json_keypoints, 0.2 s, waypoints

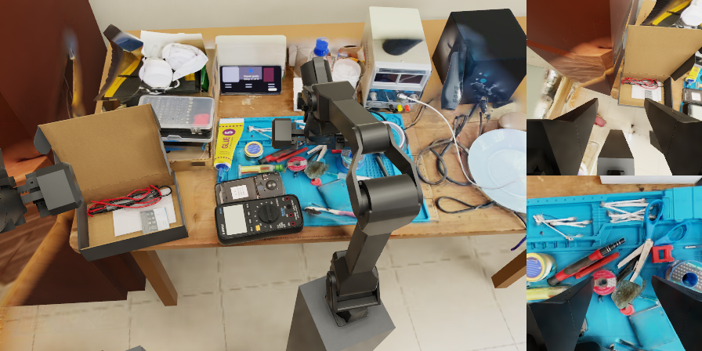R 335 -302 65, 30 -9 -95, -35 -94 -2, 67. L 233 224 313, 61 1 -79, 1 -100 0, 55. Camera -179 10 859, 51 -19 -84, -36 -93 0
{"right": {"points": [299.5, -291.4, 179.5, 350.3, -261.2, 66.4, 319.9, -342.6, 64.4]}, "left": {"points": [159.3, 223.0, 407.5, 233.4, 186.4, 312.9, 232.5, 261.0, 312.8]}}

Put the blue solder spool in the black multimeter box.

{"right": {"points": [279.6, -339.7, 171.0, 336.7, -316.6, 59.3, 300.0, -395.1, 57.9]}, "left": {"points": [159.2, 223.0, 407.3, 233.4, 185.8, 312.8, 232.5, 261.6, 312.7]}}
